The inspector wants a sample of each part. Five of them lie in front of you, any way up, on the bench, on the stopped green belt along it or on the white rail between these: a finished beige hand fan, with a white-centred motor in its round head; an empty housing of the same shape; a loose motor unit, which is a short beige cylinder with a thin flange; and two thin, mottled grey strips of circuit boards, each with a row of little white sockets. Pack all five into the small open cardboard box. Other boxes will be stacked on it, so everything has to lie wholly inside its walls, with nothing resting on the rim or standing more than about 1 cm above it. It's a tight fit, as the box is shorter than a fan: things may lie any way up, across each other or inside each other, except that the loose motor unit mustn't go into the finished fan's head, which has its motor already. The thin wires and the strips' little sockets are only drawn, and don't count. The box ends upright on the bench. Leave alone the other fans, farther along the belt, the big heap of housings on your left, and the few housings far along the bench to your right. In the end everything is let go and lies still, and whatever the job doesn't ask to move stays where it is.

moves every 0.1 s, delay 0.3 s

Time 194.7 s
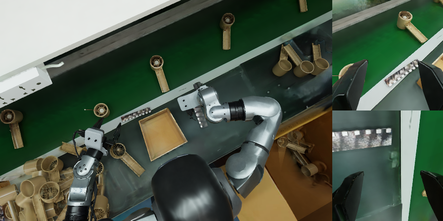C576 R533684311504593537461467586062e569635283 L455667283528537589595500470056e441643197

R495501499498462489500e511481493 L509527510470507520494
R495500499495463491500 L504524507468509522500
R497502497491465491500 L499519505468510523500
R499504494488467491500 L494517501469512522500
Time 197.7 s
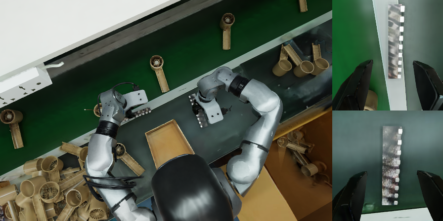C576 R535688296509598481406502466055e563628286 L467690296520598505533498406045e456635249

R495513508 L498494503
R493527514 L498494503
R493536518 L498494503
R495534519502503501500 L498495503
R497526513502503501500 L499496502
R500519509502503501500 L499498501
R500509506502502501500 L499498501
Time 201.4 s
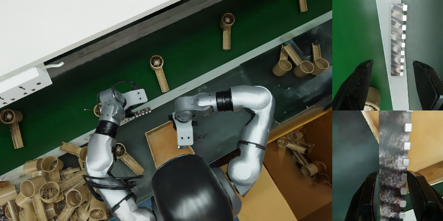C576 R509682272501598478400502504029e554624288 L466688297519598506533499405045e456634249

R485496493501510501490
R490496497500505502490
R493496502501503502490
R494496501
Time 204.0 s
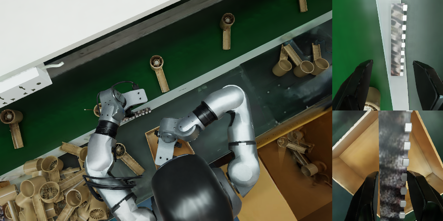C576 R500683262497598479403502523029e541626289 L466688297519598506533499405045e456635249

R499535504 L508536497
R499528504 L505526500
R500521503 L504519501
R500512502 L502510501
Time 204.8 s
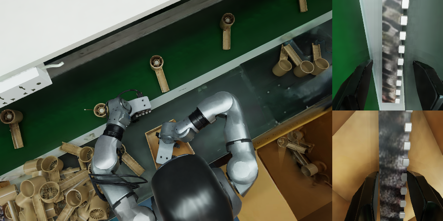C576 R500701263496598480403501524029e540637288 L468703295518598506536499407045e458643248

L502502499
L503502499
L502502499
L502502499
L502502499
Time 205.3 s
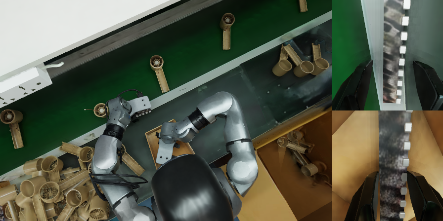C576 R500702263496598480403500524029e540637288 L468703295518598506536500407045e458643249

L502502499
L502502499
L502502499
hold
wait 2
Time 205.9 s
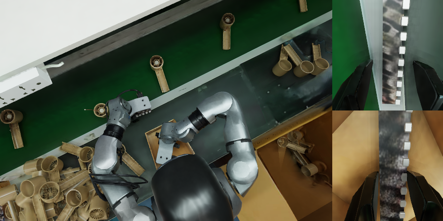C576 R500702263495598480403500524029e540637288 L468704295518598506536499407045e458643248

hold
R500500500500500500514
R500500500500500500511
R500500500500500500509
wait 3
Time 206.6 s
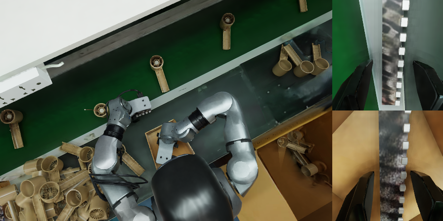C576 R500702263495598480403500524039e540637288 L469704295518598506536499407045e458643248

R500489500
R500478500
R500454499
R500439499
R499448509495515500500
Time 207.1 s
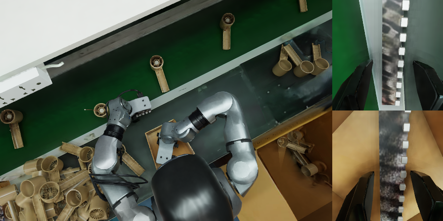C576 R499699264495598481403499523039e540635288 L469704295518598506536499407045e458643248

R499467520491529501500
R498484531489539503505
R495491536489542505505
R493494539491542507506
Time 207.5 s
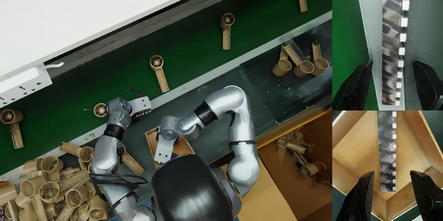C576 R499684266493598480405499532039e544628289 L469704295518598506536499407045e458643248

R492495542492543508500
R492496545494543509505
R492497547494543510500
R493498549496543511505
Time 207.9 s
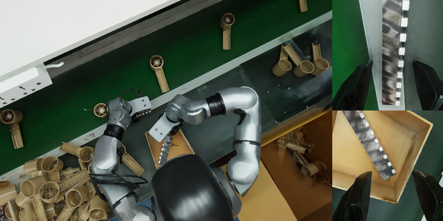C576 R499682280474594476436502577046e552631289 L469704295518598506536499407045e458643248

R493498551498544511500
R493499550499544512506
R493498550501543512500
R494499550502543512500
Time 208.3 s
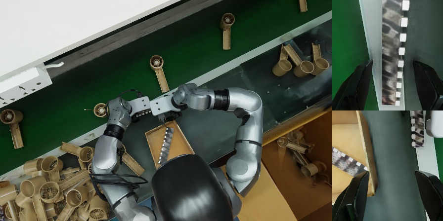C576 R497684297455589491484502599052e556637287 L469704295518598506536499407045e458643248

R494499550504543512500
R497500549505544512500
R499500548506544511500
R501499547508543509500
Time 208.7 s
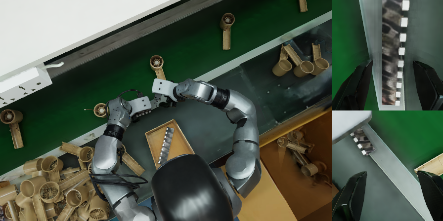C576 R495686311446583515528501596056e554645286 L469704295518598506536499407045e458643248

R501500544508543508500
R503497541509539506500
R504497535508535505500
R504496526507526502500
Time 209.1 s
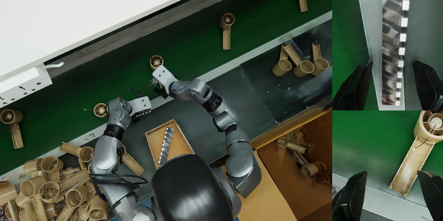C576 R492689327456574550576502565056e546656281 L469704295518598506536499407045e458643248

R501494519506519502500
R500492512504510501500
R499492507503503501500
R497491503
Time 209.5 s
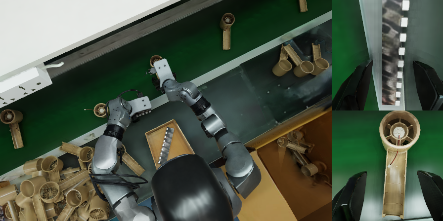C576 R494690336475570567594501534056e539659278 L469704295518598506536499407045e458643248

R495491502503499501500
R495491502503499501500
R495492502503499501500
R495492502
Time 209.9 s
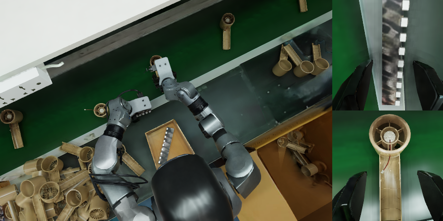C576 R495690337478569568595501530056e537659278 L469704295518598506536499407045e458643248

R495492501
R495493501
R495493501
R495493501
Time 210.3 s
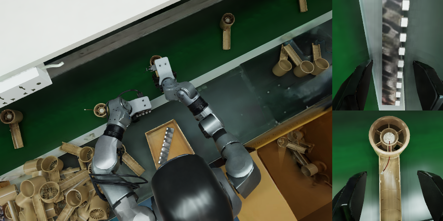C576 R495690337478569569595501530056e537659278 L469704295518598506536499407045e458643248

R495493501
R495493501
R495493501
R497495501
R498497500
R499498500
hold
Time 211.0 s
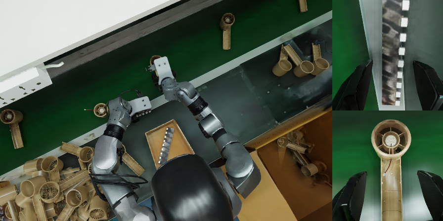C576 R494689338477568570595500531056e537659278 L469704295518598506536499407045e458643248

hold
hold
hold
L500500500500500500460
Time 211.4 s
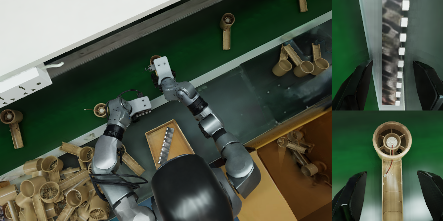C576 R494688338477568570595501531056e537659278 L469704295518598506536499407045e458643248

L500500500500500500460
L500500499500500500469
L499500500500499500481
L499500500500500500481
L498500500500499500481
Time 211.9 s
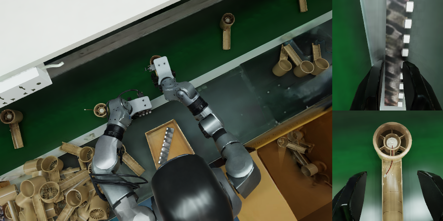C576 R494688338477567570595500531056e537659278 L469704295518598507535500407020e458643248

L500486499
L500473499500501500490
L507453493500512500490
L515439489502522500490
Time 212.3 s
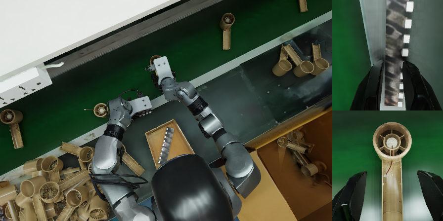C576 R494688338477567570595500531056e537659278 L469704295518598506536500407020e457641248

L525450479502534501490
L532465474502542501490
L533480472502545501490
L532485473503545501490
